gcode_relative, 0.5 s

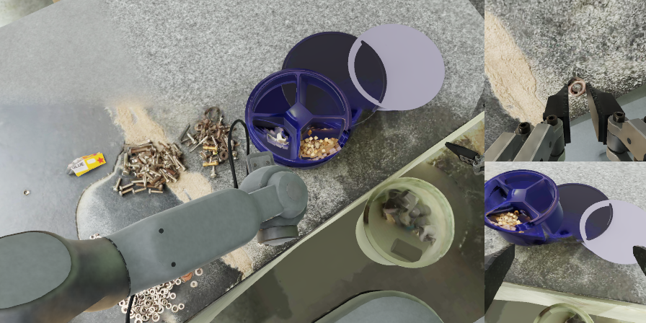R 295 -331 245, 77 20 -60, 25 -97 0, 100. L 329 30 51, -1 0 -100, -36 -93 0, 16. Camera 217 141 1009, 25 -14 -96, -48 -88 0

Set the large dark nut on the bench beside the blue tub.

T2 G91 G1 X2.0 Y-34.3 Z-13.0 A0.0 B0.0 C0.8 S0.0
